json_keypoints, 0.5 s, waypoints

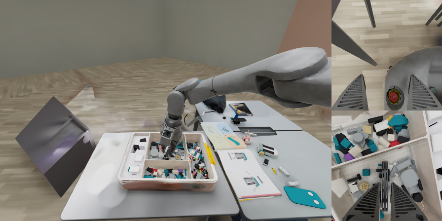R 547 23 39, 7 11 -99, 31 94 13, 27. L 204 265 -207, 35 0 -94, 0 -100 0, 119. Base. Camera 43 24 590, 86 1 -51, 2 -100 0
{"right": {"points": [538.9, 9.1, 158.1, 539.7, 0.5, 36.1, 554.6, 45.1, 42.3]}, "left": {"points": [162.7, 265.4, -94.4, 204.1, 195.7, -206.8, 204.4, 334.7, -207.1]}, "base": [0.0, 0.0, 0.000]}

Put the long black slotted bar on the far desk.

{"right": {"points": [537.8, 8.6, 156.0, 540.1, 6.3, 34.9, 550.6, 37.7, 39.1]}, "left": {"points": [162.7, 265.4, -94.4, 204.1, 195.9, -207.0, 204.3, 334.7, -207.0]}, "base": [-0.1, -0.2, -0.001]}
